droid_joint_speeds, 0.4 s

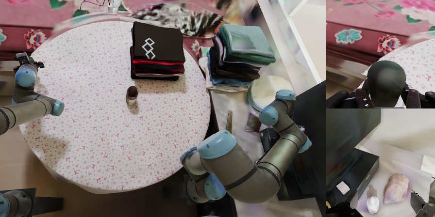R joints 30 -101 116 -101 -135 -83, 140 -820 274, -64 -30 -71, -42 91 0, 87. L joints 68 -59 112 -185 -60 150, 727 461 86, 71 26 -66, 34 -94 0, 53. Camera -8 2 1128, 39 -24 -89, -10 -97 21

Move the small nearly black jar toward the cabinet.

[0.00, 0.00, 0.00, 0.00, 0.00, 0.00, 0.00, -0.17, -0.45, 0.02, 0.51, 0.11, -0.15, 0.85]
